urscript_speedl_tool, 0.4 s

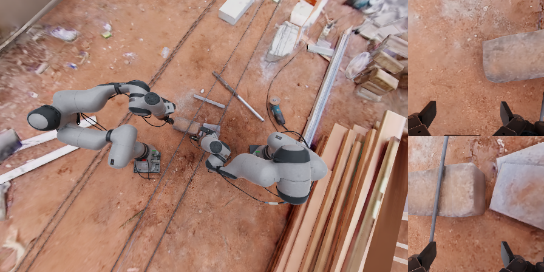R -58 1030 228, -35 88 33, 87 44 -25, 89. L -288 950 346, -9 99 4, 89 10 -45, 89. Camera 1138, 0 97 23, 100 0 0

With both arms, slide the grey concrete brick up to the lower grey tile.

speedl(in_tool([0.000, 0.000, 0.000, 0.00, 0.00, 0.00]), a=5) # right
rq_move(0) # right
speedl(in_tool([-0.037, 0.101, 0.084, 0.25, 0.06, 0.20]), a=5) # left
rq_move(0) # left
